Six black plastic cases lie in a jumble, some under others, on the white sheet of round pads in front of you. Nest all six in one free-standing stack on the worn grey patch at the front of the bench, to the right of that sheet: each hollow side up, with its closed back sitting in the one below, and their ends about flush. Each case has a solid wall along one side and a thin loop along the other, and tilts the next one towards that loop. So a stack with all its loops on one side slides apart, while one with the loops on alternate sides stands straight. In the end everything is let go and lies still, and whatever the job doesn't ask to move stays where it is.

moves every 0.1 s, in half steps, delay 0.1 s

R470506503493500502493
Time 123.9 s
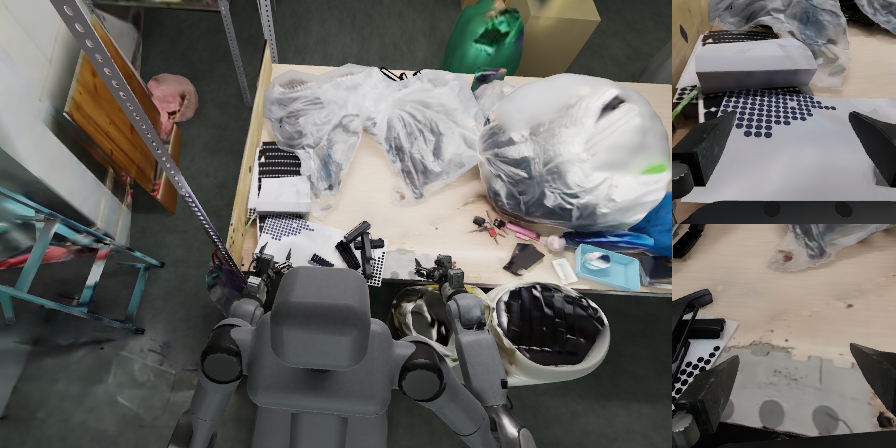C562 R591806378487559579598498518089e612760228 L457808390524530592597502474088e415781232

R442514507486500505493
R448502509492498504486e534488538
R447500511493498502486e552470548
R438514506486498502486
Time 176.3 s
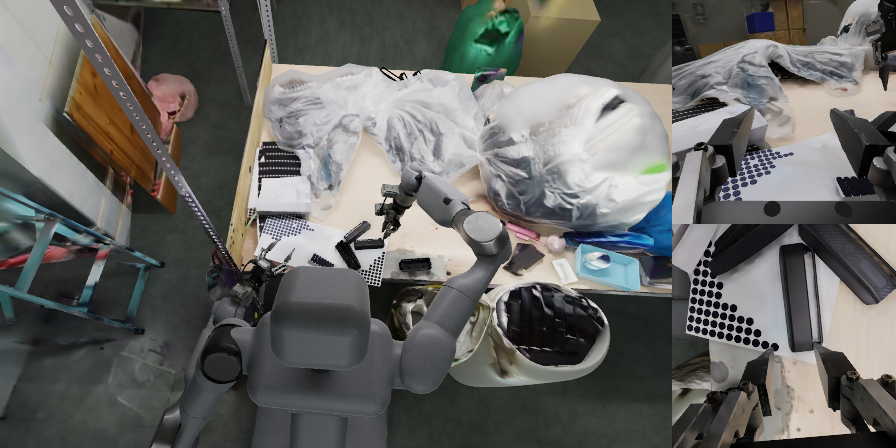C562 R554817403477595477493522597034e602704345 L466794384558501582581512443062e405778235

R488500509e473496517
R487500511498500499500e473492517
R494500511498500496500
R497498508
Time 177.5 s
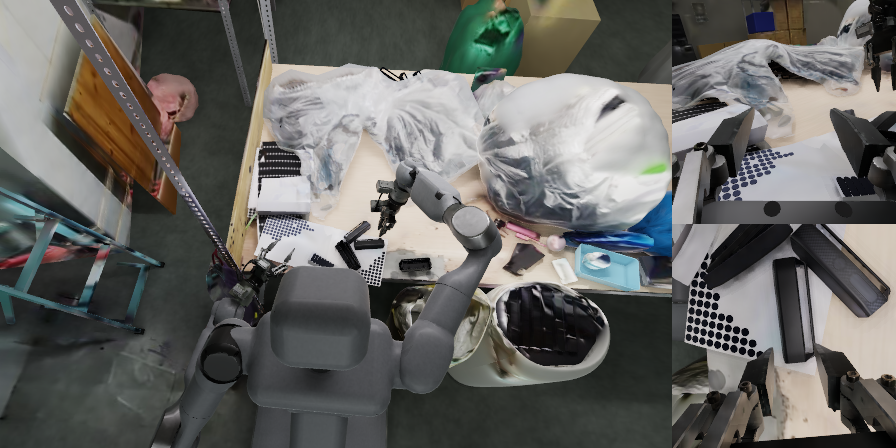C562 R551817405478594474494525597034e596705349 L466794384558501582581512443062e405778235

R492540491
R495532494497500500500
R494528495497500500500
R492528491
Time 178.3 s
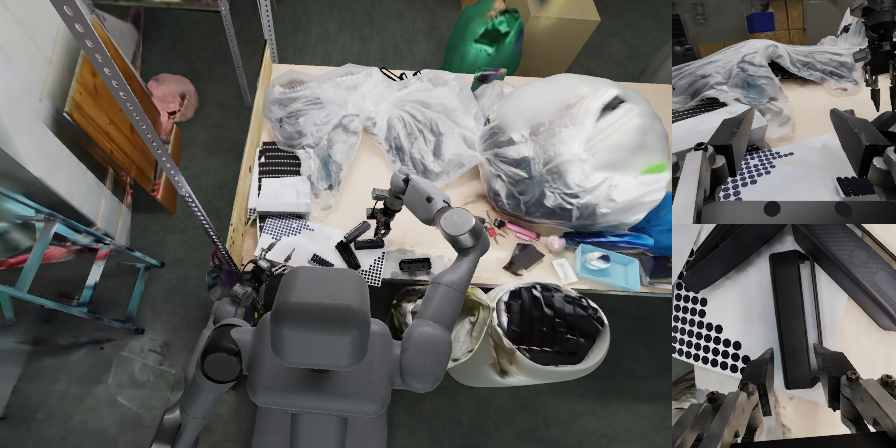C562 R548829402478593469494530595034e592712352 L466794384558501582581512443062e405778235

R498512499
R496514495
R495514494
R496508495499500502493
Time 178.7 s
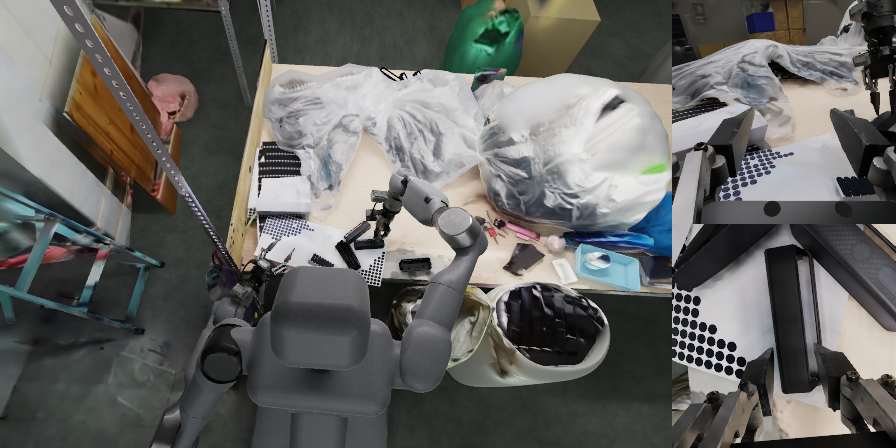C562 R548831402478593470494529595034e591712352 L466794384558501582581512443062e405778235

R497502498499500502493
R498500499502500501486
R499500502502498501486
R498498499500498500486e496494502
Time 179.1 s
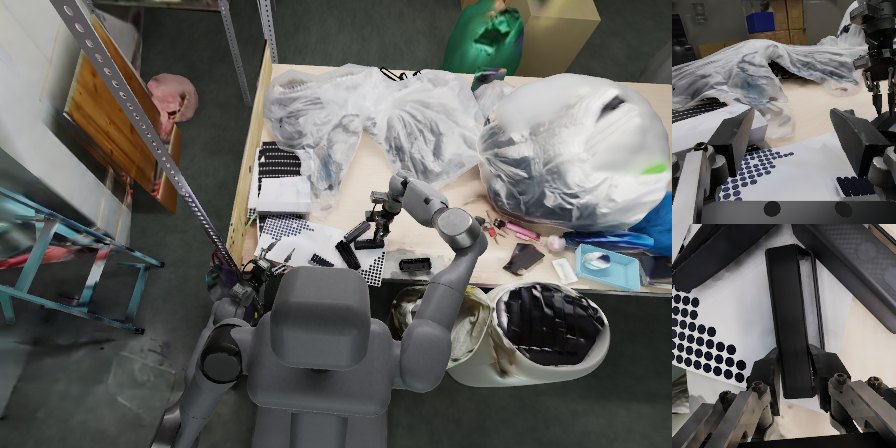C562 R548832401478593470494530595025e591713353 L466794384558501582581512443062e405778235

R499498502500500500486
R500498503502500501493
R500498503502500501493
R500498500500500500493
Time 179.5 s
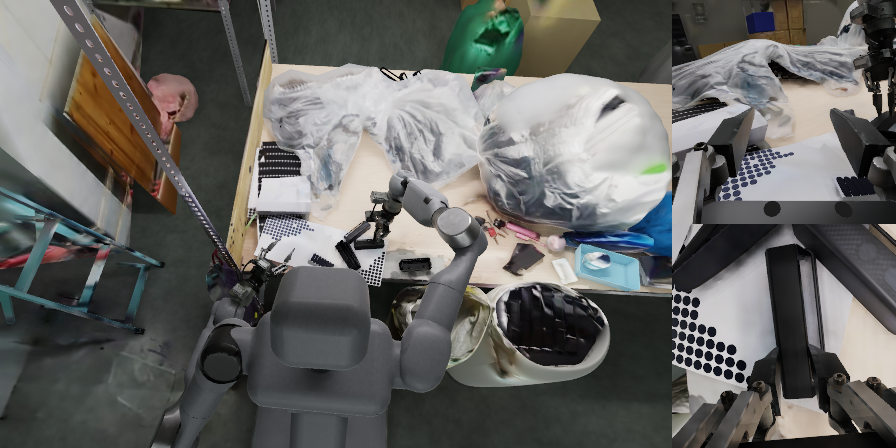C562 R548832401477593470494529595025e591712353 L466794384558501582581512443062e405778235

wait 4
R500476500 L530500493496510495500
R500450500 L561500488493518490500
R500456503 L550500492496514492500
R498454503503494500490 L550500492496512495500
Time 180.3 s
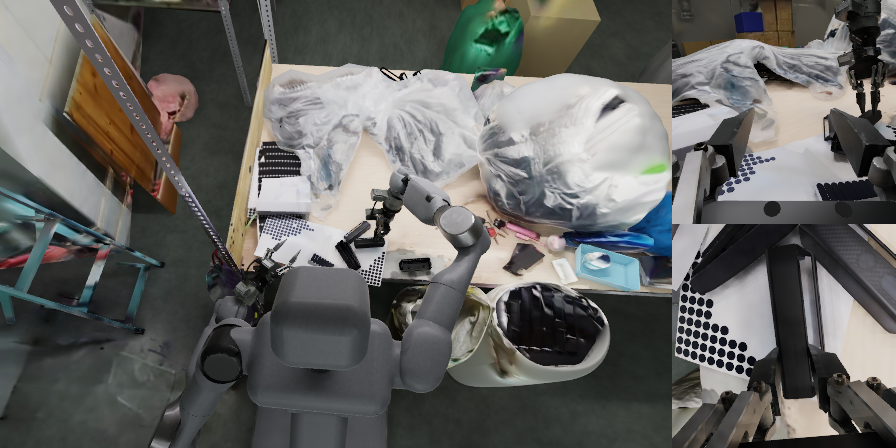C562 R548826401478593470493530595025e592709352 L473794383563501578577507437062e404779237

R495446496503486502490 L564502487493516492500
R494434501506484502490 L573500485493518492500
R488436499506482502490 L574500490493518492500
R478438493506476502490 L576500491493518492500
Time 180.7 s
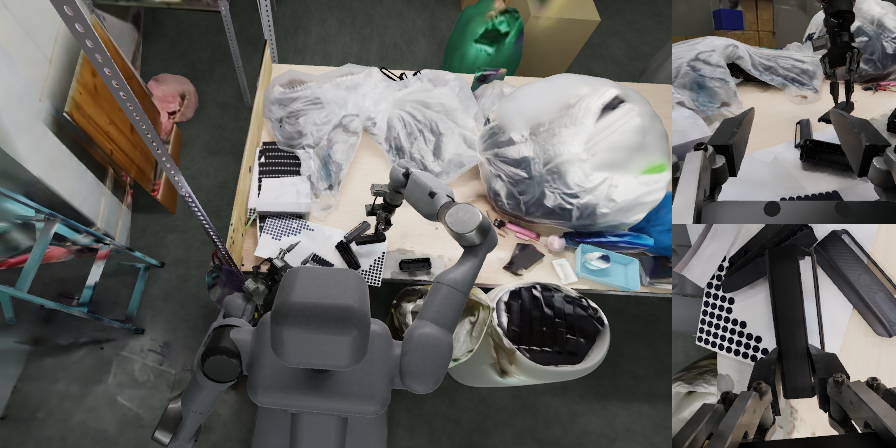C562 R547816401480593470485527595025e593702350 L485794381571501571571500429062e405782242

R476442492508476503490 L575500493493516492500
R470444490508476503490 L572500501492516491500
R471450489506476502490e486454492 L564498510492516494500
R474458491506480502490e482456494 L552498514494514495500
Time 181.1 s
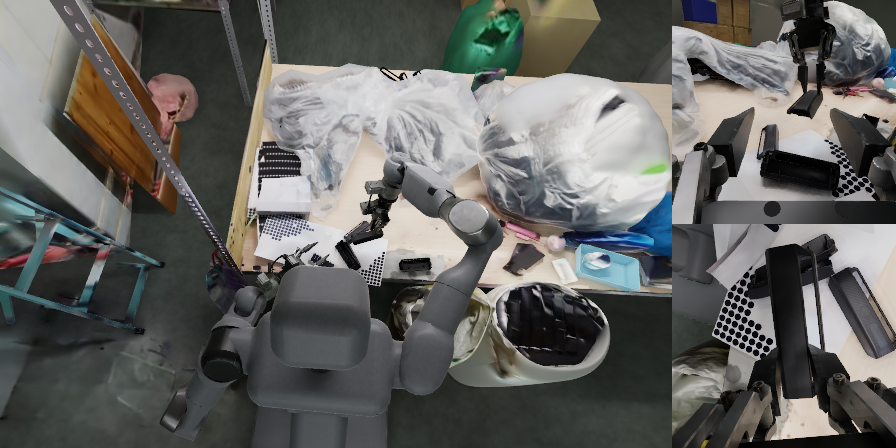C562 R542805399483594471469523592025e592694348 L500794380579501562562492422062e406787249

R482468494504484501490 L543498509496510495500
R488474493503488500490 L533502509495510496500
R488478493503490500490 L527502510495510496500
R488480496504490501490 L520500513497508498500
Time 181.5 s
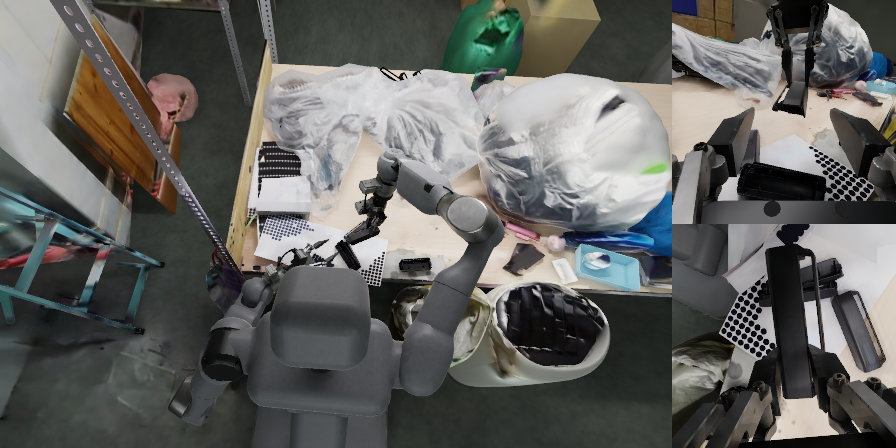C562 R539799397486595472459520589025e590688348 L508794382583500555555487417062e408792257

R490482497503492502490e485474497 L517502507497506498500
R490484497502494501490e481474499 L514502508497506498500
R496488499501494498490 L515502506496506499500
R494488498503494500490 L514502508
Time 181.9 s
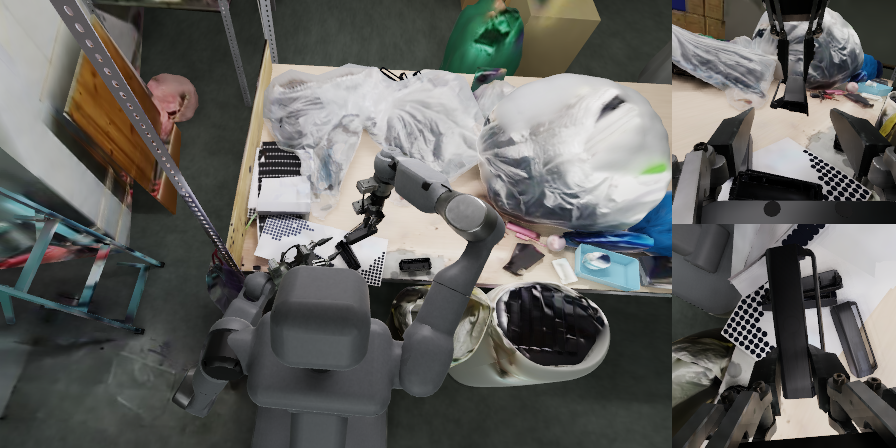C562 R536795397486595473454518587025e588683347 L511794384586501552551485416062e409794262

R492488497502494501490 L515500506498504499500
R496492499 L510502503
Re490490500
Re490490500
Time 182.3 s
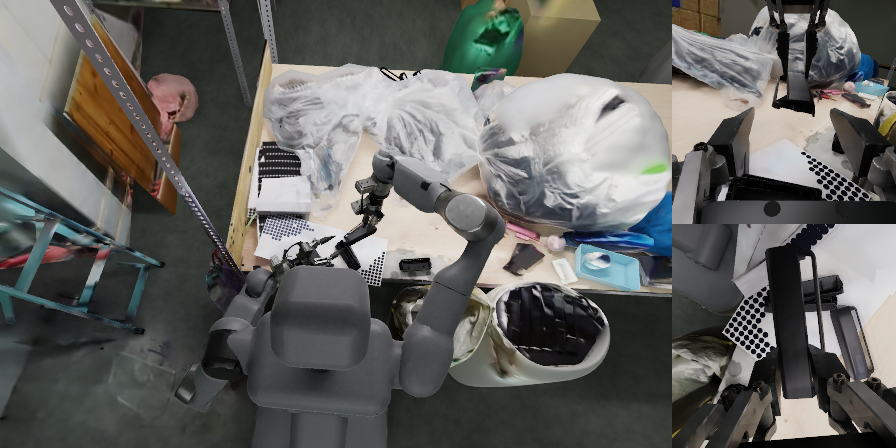C562 R535794396486595473452518586025e587682346 L513794385586501550550484415062e410795265

hold
hold
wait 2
L516500509
L528502516499502502500
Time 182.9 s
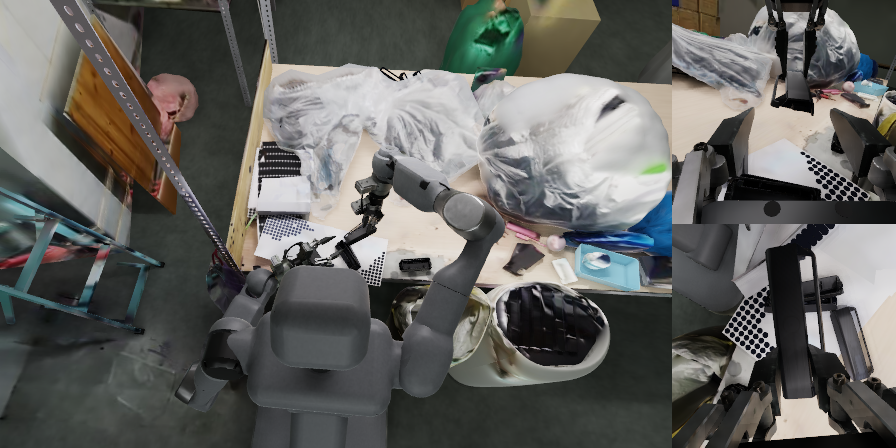C562 R535794396487595473451518586025e586681346 L513794385587501550549483415062e410795266

L530500517
L523500517
L513502509
L511502508
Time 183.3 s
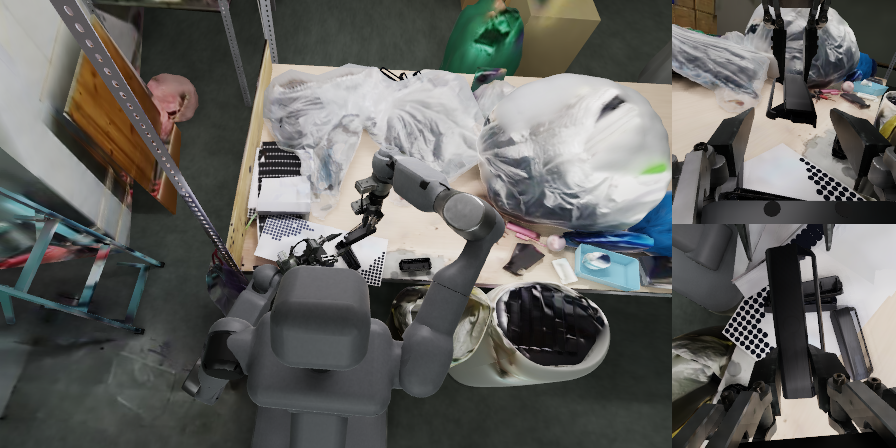C562 R535794396487595473451518586025e586681346 L519794388587501549548483414062e413797270

L511502508
L513500509
L510502510
L511502508
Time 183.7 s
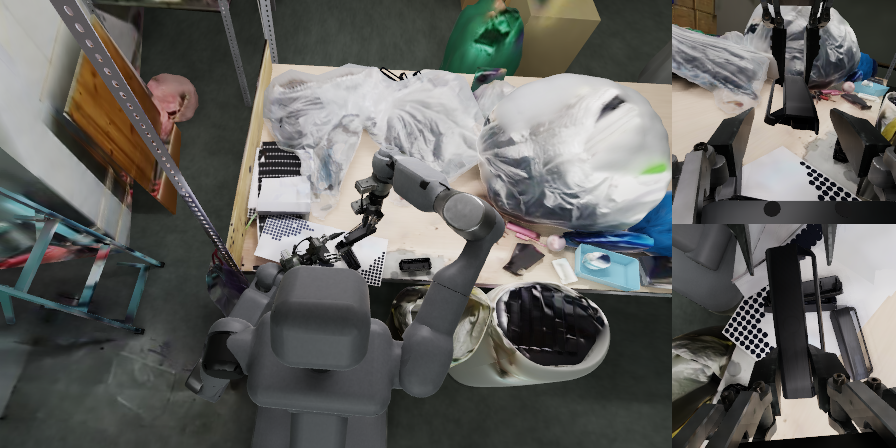C562 R535794396487595473451518586025e586681346 L521794389587501549548483414062e415798272

L511502508
L508500506
L502500504502500501493
L499502502502500501493
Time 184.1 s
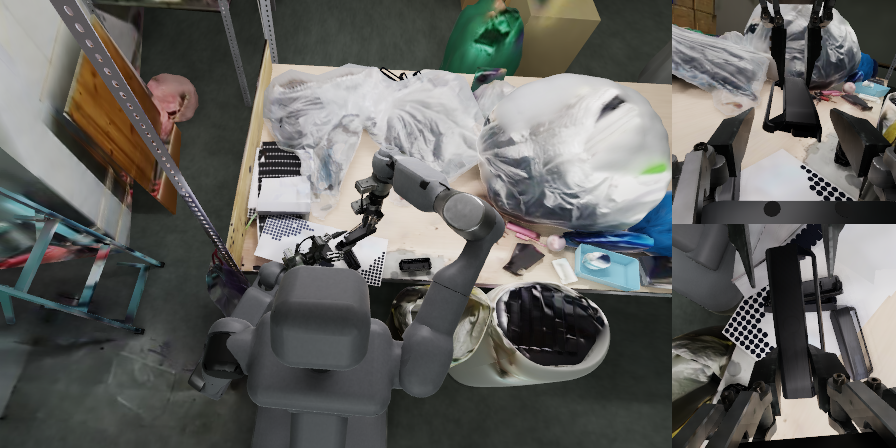C562 R535794396487595473451518586025e586681346 L523794390587501549548483414061e416799273

L499502502502498501486
L497502500502500501486
L498500499500500500486e490498503
L499500502500500500486
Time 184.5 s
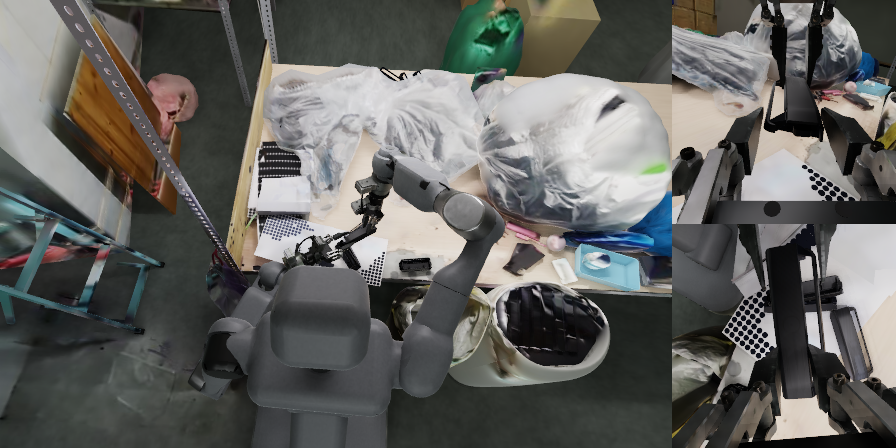C562 R535794396487595473451518586025e586681346 L523794391587501549549484414045e416799273

L499500502502500501486
L500498500500500500486
L500500500500500500493
L500500500500500500493
